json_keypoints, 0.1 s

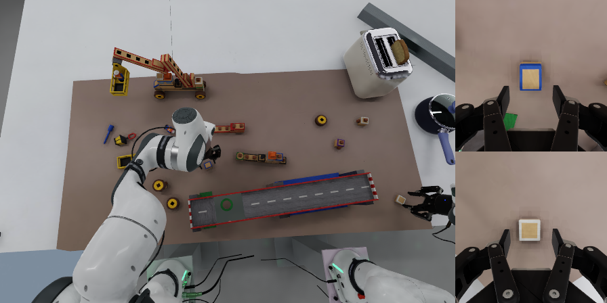R 288 -618 45, 15 20 -97, 81 -59 0, 58. L 480 210 57, -24 -9 -97, 34 -94 0, 57. Camera 324 140 934, 23 -2 -97, -5 -100 1
{"right": {"points": [270.3, -642.8, 161.4, 256.9, -595.5, 45.2, 319.4, -641.4, 45.2]}, "left": {"points": [508.7, 221.2, 173.2, 492.9, 173.8, 57.5, 466.3, 246.2, 57.1]}}

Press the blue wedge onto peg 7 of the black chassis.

{"right": {"points": [270.2, -640.8, 162.1, 257.6, -592.9, 46.1, 320.2, -639.0, 46.3]}, "left": {"points": [508.6, 221.2, 173.2, 492.9, 173.5, 57.5, 466.2, 246.4, 57.1]}}
